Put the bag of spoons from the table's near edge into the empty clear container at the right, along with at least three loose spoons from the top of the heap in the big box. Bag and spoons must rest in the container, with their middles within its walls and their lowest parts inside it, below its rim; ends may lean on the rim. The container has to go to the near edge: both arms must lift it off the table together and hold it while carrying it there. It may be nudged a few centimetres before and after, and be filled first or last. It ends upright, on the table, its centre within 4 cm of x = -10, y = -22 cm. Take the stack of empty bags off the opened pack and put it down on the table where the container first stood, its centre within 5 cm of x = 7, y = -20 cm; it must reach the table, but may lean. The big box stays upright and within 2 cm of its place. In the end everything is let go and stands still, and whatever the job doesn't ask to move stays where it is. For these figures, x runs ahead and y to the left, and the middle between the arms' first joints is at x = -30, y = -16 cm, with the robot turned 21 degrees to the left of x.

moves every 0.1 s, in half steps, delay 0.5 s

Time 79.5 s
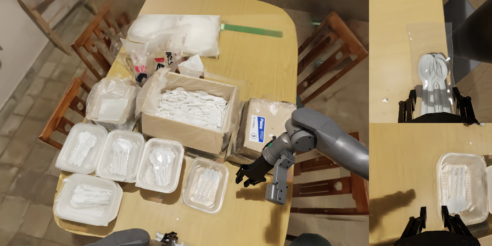C566 R548673271458583464410466528026e615578240 L490695220530595490468500405061e405587221

L508406524
L510430526
L503476515
hold
hold
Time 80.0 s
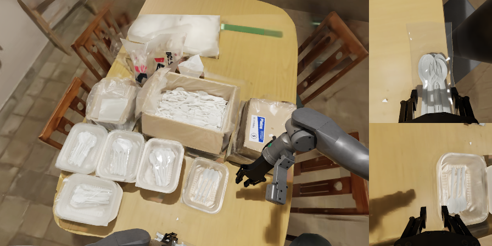C566 R548673271458583464410466528026e615578240 L490694220530595489468499405058e405586221

hold
L509488518500482498490
L520478534500466498490
L528474539503462496490
L529476542503462494490
L528480539503462494490
L527484541503462494490
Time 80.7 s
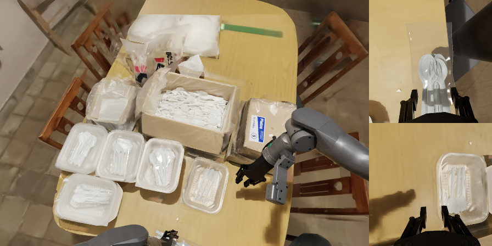C566 R548673271458583464410466528026e615578240 L491683224530595491470500405058e404581220

L529488542501462494490
L529490544501460496490e518544503
L531494542501460496490e525536508
L530498546505462497490
L531502544503462496490
